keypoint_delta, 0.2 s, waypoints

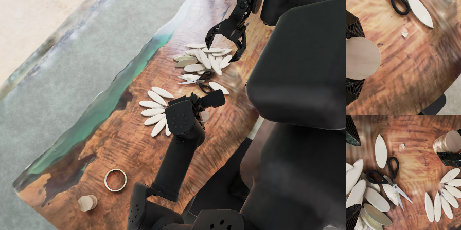R 181 859 481, -25 91 -34, -80 0 60, 95. L 109 926 245, 31 95 9, 28 0 -96, 56. Camera 985, 0 96 27, 100 0 0

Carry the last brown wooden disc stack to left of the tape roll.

R500500500 L492500487489500546507500465
